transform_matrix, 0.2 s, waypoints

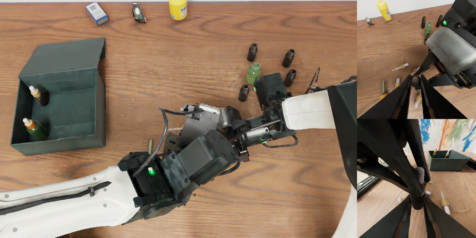R 248 -12 83, -22 94 -25, 97 22 -2, 22. L 248 -9 128, 72 -22 -66, -30 -96 0, 19. Camera 6 -4 711, 44 7 -90, 5 -100 -5
right matrix: -0.041 0.975 -0.219 0.248 0.246 0.222 0.944 -0.012 0.969 -0.015 -0.248 0.083; gripper: 0.022
left matrix: 0.632 -0.295 0.716 0.248 -0.198 -0.955 -0.219 -0.009 0.749 -0.003 -0.662 0.128; gripper: 0.019

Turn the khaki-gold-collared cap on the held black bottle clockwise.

right matrix: -0.040 0.975 -0.219 0.249 0.245 0.222 0.944 -0.012 0.969 -0.015 -0.248 0.083; gripper: 0.010
left matrix: 0.609 -0.384 0.694 0.246 -0.253 -0.923 -0.289 -0.005 0.752 0.000 -0.659 0.122; gripper: 0.004
